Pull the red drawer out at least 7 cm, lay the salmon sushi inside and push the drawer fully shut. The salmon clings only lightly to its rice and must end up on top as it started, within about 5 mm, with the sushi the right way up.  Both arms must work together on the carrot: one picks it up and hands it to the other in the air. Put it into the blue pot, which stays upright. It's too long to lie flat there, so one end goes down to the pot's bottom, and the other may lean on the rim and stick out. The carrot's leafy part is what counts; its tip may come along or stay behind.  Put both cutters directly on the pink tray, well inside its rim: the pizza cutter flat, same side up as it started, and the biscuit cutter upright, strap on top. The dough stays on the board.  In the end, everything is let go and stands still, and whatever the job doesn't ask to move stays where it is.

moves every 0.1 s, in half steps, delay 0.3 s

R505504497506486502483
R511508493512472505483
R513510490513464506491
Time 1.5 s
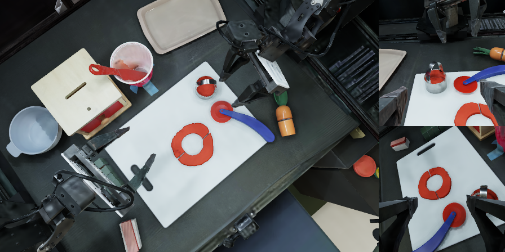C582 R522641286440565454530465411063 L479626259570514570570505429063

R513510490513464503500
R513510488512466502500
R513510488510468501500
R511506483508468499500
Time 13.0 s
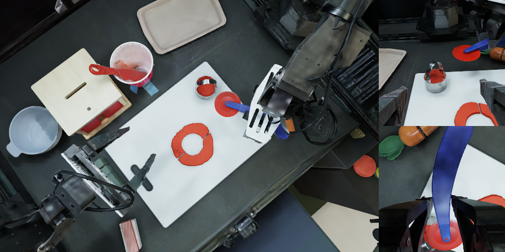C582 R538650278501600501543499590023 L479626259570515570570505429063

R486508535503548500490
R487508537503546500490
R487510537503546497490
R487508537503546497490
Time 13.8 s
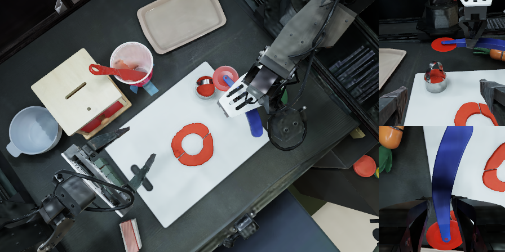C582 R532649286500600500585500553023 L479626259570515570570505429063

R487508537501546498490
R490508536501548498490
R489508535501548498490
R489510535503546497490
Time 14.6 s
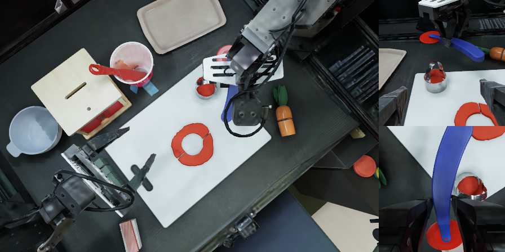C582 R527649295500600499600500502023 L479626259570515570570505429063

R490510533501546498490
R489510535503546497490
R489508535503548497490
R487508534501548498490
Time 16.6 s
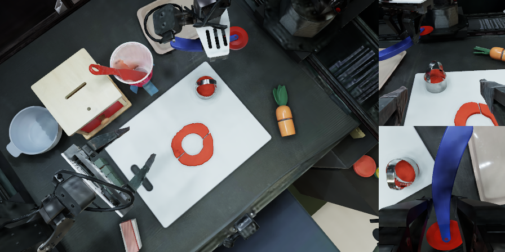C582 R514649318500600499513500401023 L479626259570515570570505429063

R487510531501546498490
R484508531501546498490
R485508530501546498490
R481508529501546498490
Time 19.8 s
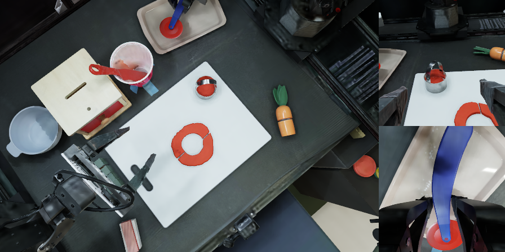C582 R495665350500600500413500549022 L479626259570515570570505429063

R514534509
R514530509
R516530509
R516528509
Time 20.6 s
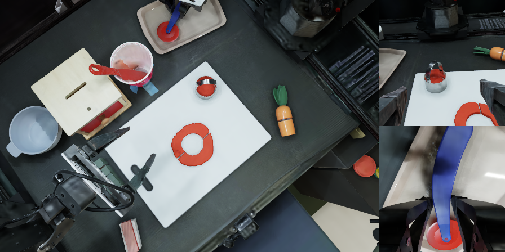C582 R493673351499600500414499550022 L479626259570515570570505429063

R516512506
R516512506
R516512506
R516512506
R516512506
R516512506
R513508506
R512508505
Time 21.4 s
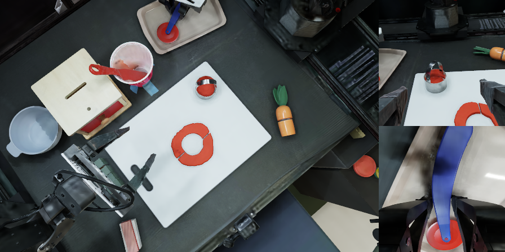C582 R492674351499600500414499550022 L479626259570515570570505429063

R512506505
R512508505
R512508505
R512508505
R512508505
R512508505
R512508505
R512508505
R512508505
R512508505
R510508506
R512508505500502497528
R512508505500502497528
R510506506500500497523
R500508513503502500508
R496508515
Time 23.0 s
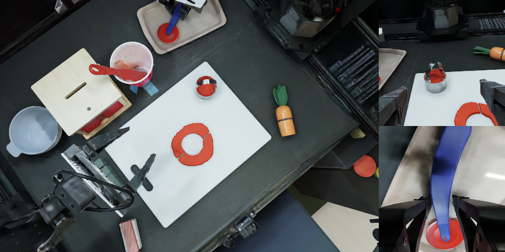C582 R494674351500600500414500551034 L479626259570515570570505429063

R496508515
R497508516
R499462510
R500416506
R502410491502488501500
R497424476500472506500
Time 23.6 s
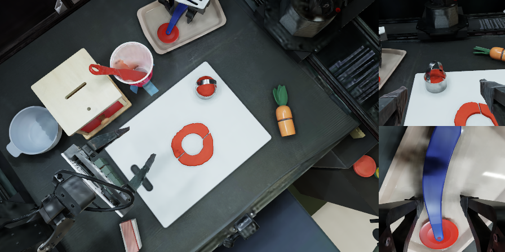C582 R495674350501600499414502550047 L479626259570515570570505429063

R496448471500460506500
R494460464500456506500
R495466459499454504500
R498470459499454504500
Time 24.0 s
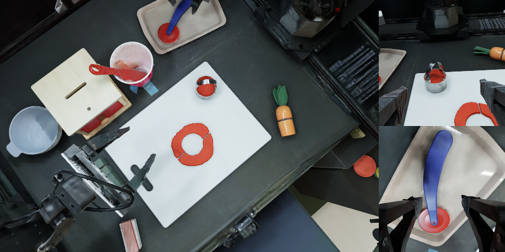C582 R498663350503600500410503543050 L479626259570515570570505429063

R499472455500454506500
R500472453500454506500
R503474453499452504500
R505476454499452504500
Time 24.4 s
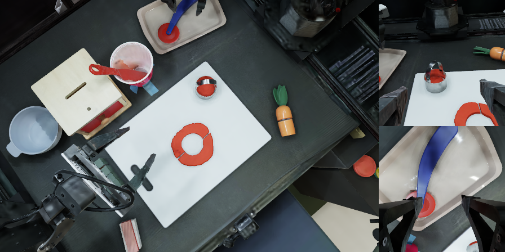C582 R499659344503600500402503517050 L479626259570515570570505429063

R506478453499454504500
R506478453500454503500
R507478451500454503500
R506476453500452503500
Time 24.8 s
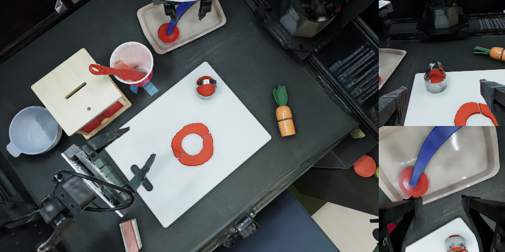C582 R501656337502600500401502489050 L479626259570515570570505429063

R503474453499452504500
R503474453499454504500
R502474452498454506500
R501474449498452506500
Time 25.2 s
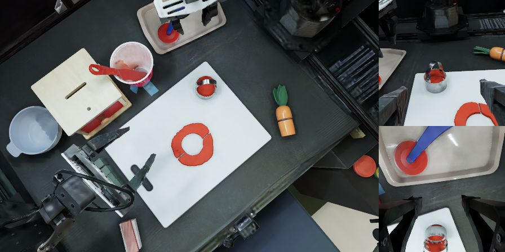C582 R503655331503600501406503466050 L479626259570515570570505429063

R500474450498452506500
R503474450498454506500
R501476449498454506500
R501478449498454506500
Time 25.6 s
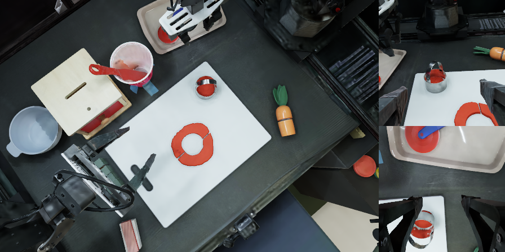C582 R506653324503600501422503438050 L479626259570515570570505429063

R501480449498452506500
R503482450498454506500
R504484449499454504500
R504488449497454503500
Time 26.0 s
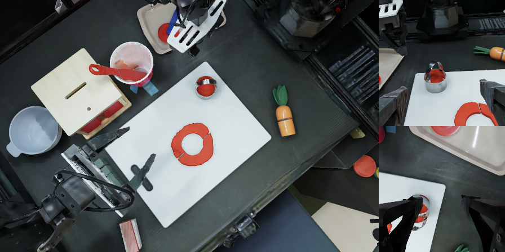C582 R508651317503600501442502419050 L479626259570515570570505429063

R504490449497452503500
R504492449497454503500
R504494449496456505500
R503496453496462505500
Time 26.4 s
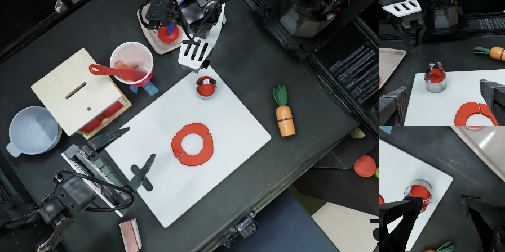C582 R510650311502600501463502407050 L479626259570515570570505429063

R501496459496468505500
R496492468497480503500
R495492472497484503500
R495494472496482505500
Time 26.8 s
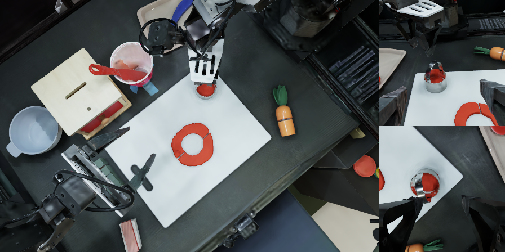C582 R512651305502600502490502400050 L479626259570515570570505429063

R497494469496480505500
R499494467496480505500
R499494467497480503500
R496492473496486505500
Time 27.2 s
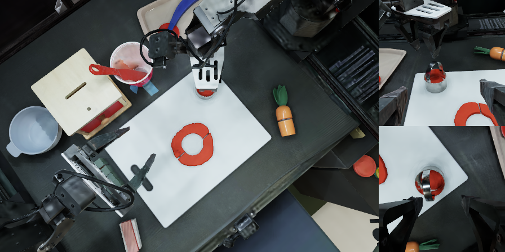C582 R513651303502600502500502400050 L479626259570515570570505429063

R495490478496492505500
R494490482496494505500
R493490484496496505500
R493490484497496503500
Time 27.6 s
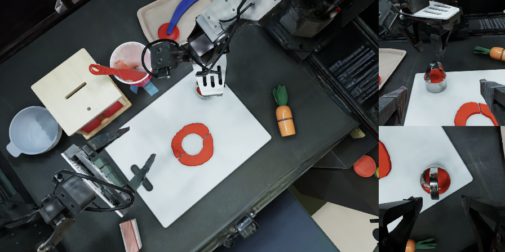C582 R513652300503600502508501400050 L479626259570515570570505429063

R493490484497496503500
R494490482497496503500
R493488484496496505500
R494490485496496505500
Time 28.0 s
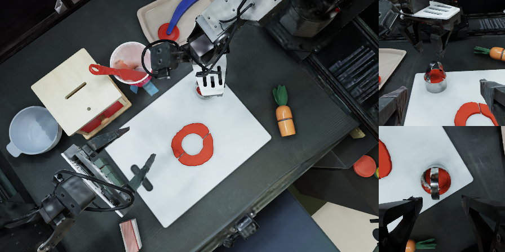C582 R513652300502600502509501400050 L479626259570515570570505429063

R494490485496496505500
R494488485496496505500
R494488485
R497490485
R494488485
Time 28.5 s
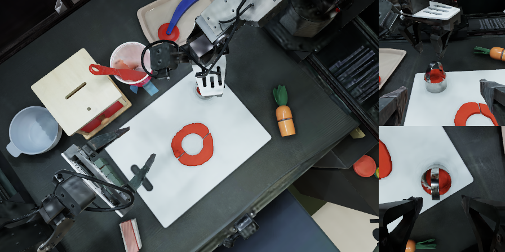C582 R513652300502600502509501400050 L479626259570515570570505429063

R496506486
R498520487
R501528490
R503520490
R503518490
R505518491
R505518491
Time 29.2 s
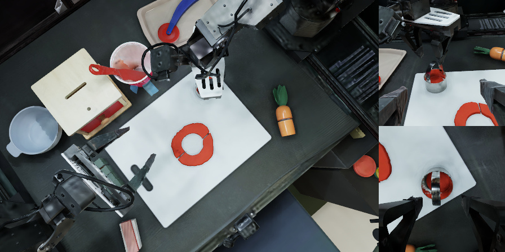C582 R513655300501600501509500400050 L479626259570515570570505429063

R503516490
R503516490
R503514490
R503512490
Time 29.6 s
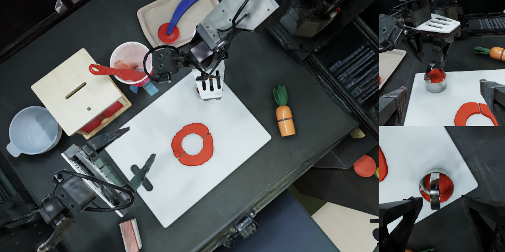C582 R513659300501600501509500400050 L479626259570515570570505429063

R505508491
R505502491
R503498490
R502498491
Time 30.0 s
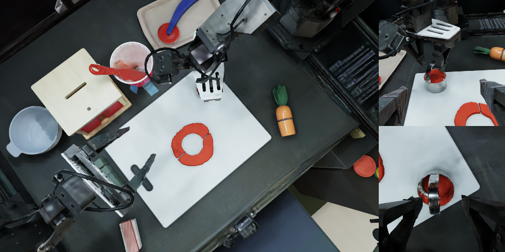C582 R513661300501600501509500400050 L479626259570515570570505429063

R502498488
R503498490
R502498488
R502498488
R502498488
R502498491
R503498490
R502498491
R501498493
R500496494
R500498494
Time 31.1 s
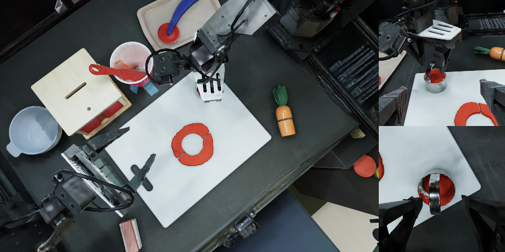C582 R513662300501600501510500400050 L479626259570515570570505429063

R501498493
R500498494
R501498493
R500498494
R500498494
R500498494
R500498494
R501498493500498500460
R500498494500498500460
R501496493499498502464
R499496492499498502483
R499496492499498502493
R499496492499498502493
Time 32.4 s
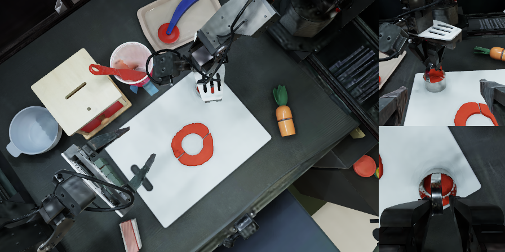C582 R514662300501600501510501401012 L479626259570515570570505429063

R498496493499498502493
R495448490
R492400488
R488410487
R489448488496500505493
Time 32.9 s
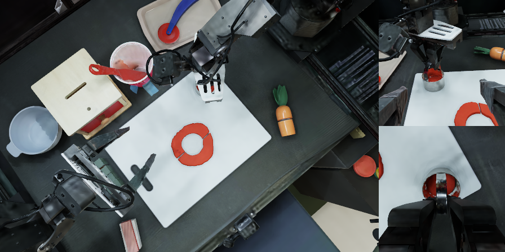C582 R514661300502600501510501401008 L479626259570515570570505429063

R492480491
R492484491
R492486491
R491484489496500505493
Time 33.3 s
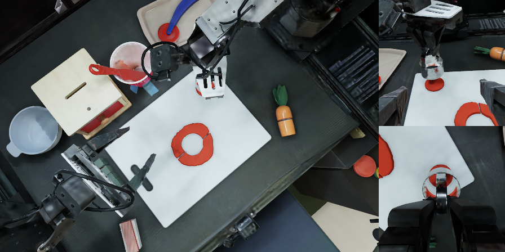C582 R514651299503600502510502401008 L479626259570515570570505429063

R492486491
R492486491
R492486491
R492486491
R492486491
R494488492
R497492495
R498496496
hold
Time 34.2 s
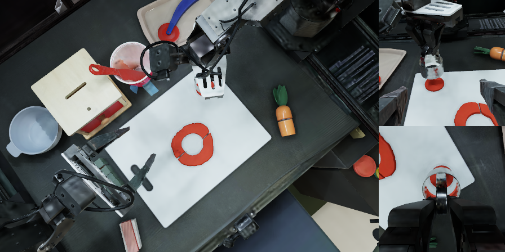C582 R513650299502600501510501401008 L479626259570515570570505429063

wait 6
R501500530500492500493
R499502560500484500493
R500506581501482498493
R501510592501484498493
R504512595501484498493
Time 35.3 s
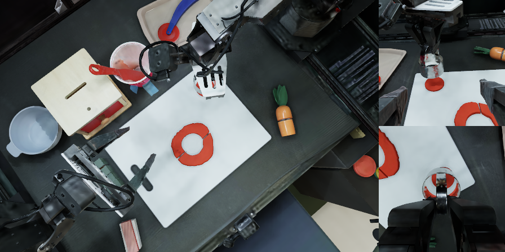C582 R512649300500600500515500401008 L479626259570515570570505429063

R505512590503484497493
R506512589503484497493
R506512592503484497493
R506512589503484497493
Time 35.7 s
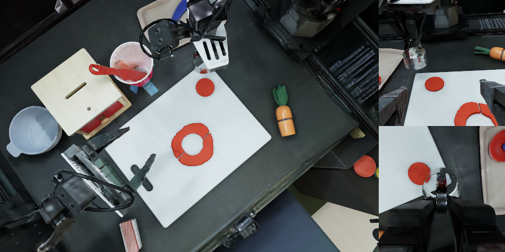C582 R511649314499600499528499404008 L479626259570515570570505429063

R506512589503484497493
R508514590501484496493
R507514587500484497493
R510528584501486496493
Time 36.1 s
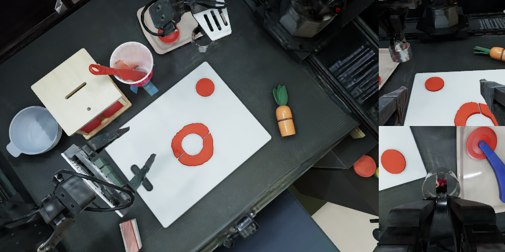C582 R511649328499600500540500408008 L479626259570515570570505429063

R511536574501486496493
R511538564500486494493
R513532547500492494493
R514540527500498494493
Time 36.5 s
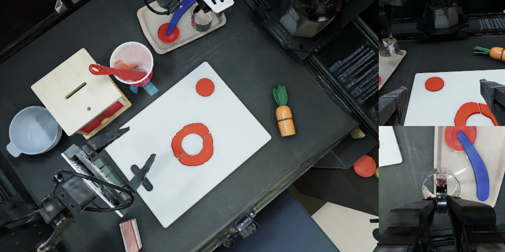C582 R510650342499600500551501414008 L479626259570515570570505429063

R515546513500502494493
R515546510500502494493
R515540507500502494493
R515536507500502494493
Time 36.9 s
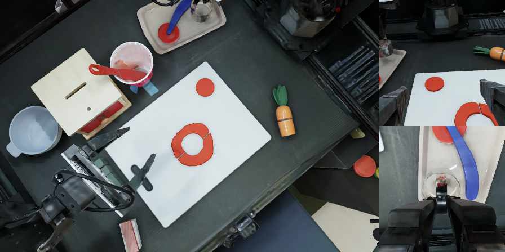C582 R510654349498600500556501417008 L479626259570515570570505429063

R516534509499502492493
R516532509499502492493
R516532509500502494493
R516530509500502494493
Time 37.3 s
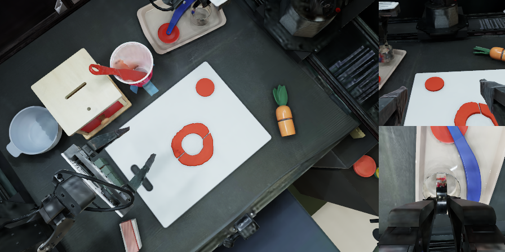C582 R510658349498600500556501417008 L479626259570515570570505429063

R518524507500502494493
R516520506498502493493
R519516505499502492493
R516516506500504494493
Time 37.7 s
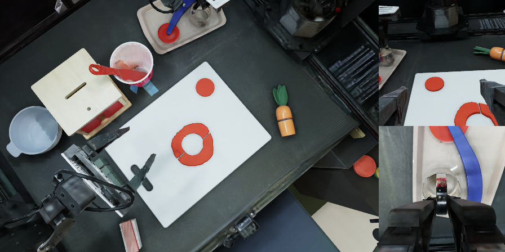C582 R510661350498600500557501418008 L479626259570515570570505429063

R516514506500502494493
R516514506500502494493
R517514504500502494493
R517514504500502494493
R517514504500502494493
R516514506500502494493
R516514506500502494493
R515510504500502494493
R512510505
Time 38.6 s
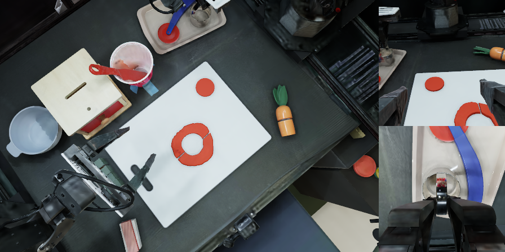C582 R510662350498600500557501418008 L479626259570515570570505429063

R512510505
R512510502
R512510502
R512508502
R510508503
R510510503
R510508503
R510508503
R510508503
R510508503500502494540
R510508503500502494540
R509506502500502497540
R507506501500502497521
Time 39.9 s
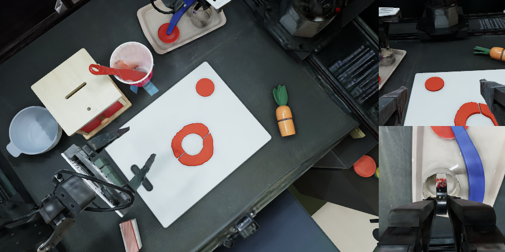C582 R511662350499600500556500417008 L479626259570515570570505429063

R507506501500502497507
R507506501
R507506501
R507506501
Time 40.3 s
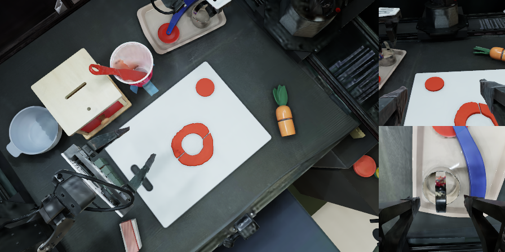C582 R511662350500600500556500417057 L479626259570515570570505429063

R512462495
R517420489500500497500
R530426468500484500500
R540454450500470503500
R533482455500472500500
R544498454500472497500
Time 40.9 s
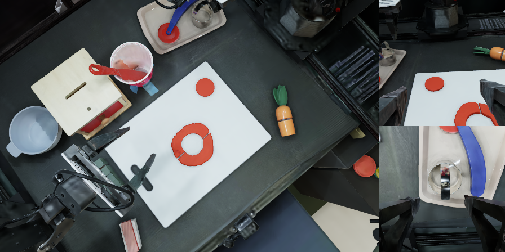C582 R513657350502600500556499417057 L479626259570515570570505429063

R554506449500470497500
R552506444500470497500
R555508444500470497500
R557508441500468497500
